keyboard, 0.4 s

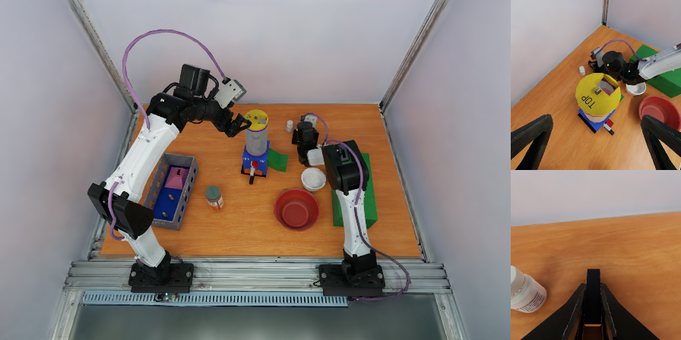R 199 942 755, 13 43 89, 99 2 -16, 12. L -57 613 551, 66 62 43, 56 -1 -83, 91. Camera 966, -1 86 51, 100 1 0

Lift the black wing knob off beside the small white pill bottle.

R> r1 w1 x5
